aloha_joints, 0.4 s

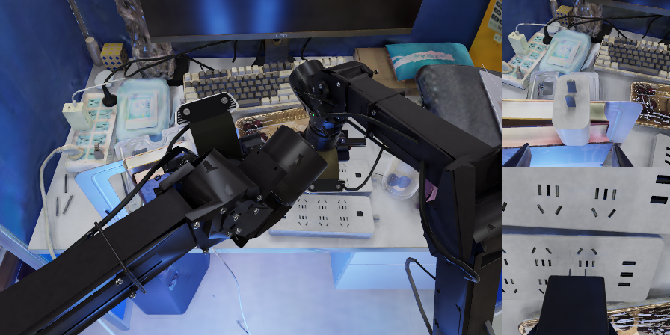R joints 12 116 101 -64 5 -156, 425 -210 103, 16 -3 -99, 18 98 0, 40. L joints -61 111 113 -62 -62 -56, 344 -3 290, 86 20 -46, 22 -98 -2, 53. Camera 12 -10 718, 56 -10 -82, -19 -98 -1
[-1.057, 1.945, 1.965, -1.085, -1.074, -0.977, 0.60, 0.214, 2.019, 1.754, -1.112, 0.079, -2.720, 0.46]

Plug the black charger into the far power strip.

[-1.057, 1.945, 1.965, -1.085, -1.074, -0.977, 0.62, 0.217, 2.037, 1.747, -1.094, 0.080, -2.706, 0.00]
